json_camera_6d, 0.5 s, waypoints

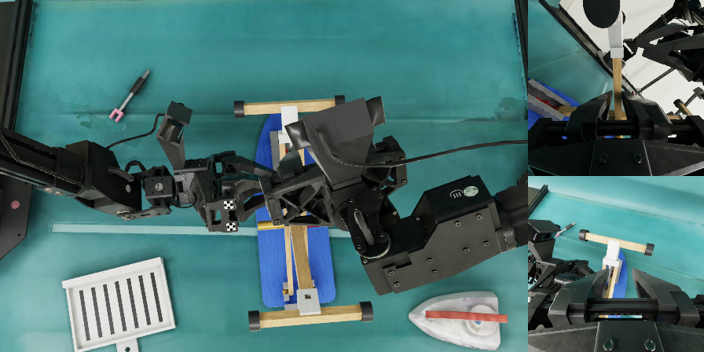R 58 -35 622, -21 -53 82, 95 -30 5, 32. L 24 11 693, 100 -9 1, 4 42 -90, 10. Camera 799, -1 -27 -96
{"right": {"position": [0.058, -0.035, 0.622], "rotation": [-0.219, -0.793, -0.569, 0.954, -0.297, 0.047], "gripper": 0.032}, "left": {"position": [0.024, 0.011, 0.693], "rotation": [-0.074, -0.902, -0.426, 0.043, 0.423, -0.905], "gripper": 0.010}}

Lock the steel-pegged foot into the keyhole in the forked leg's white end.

{"right": {"position": [0.109, -0.017, 0.642], "rotation": [-0.377, -0.289, -0.880, 0.647, -0.762, -0.027], "gripper": 0.032}, "left": {"position": [0.024, 0.006, 0.674], "rotation": [-0.069, -0.903, -0.424, 0.049, 0.421, -0.906], "gripper": 0.000}}
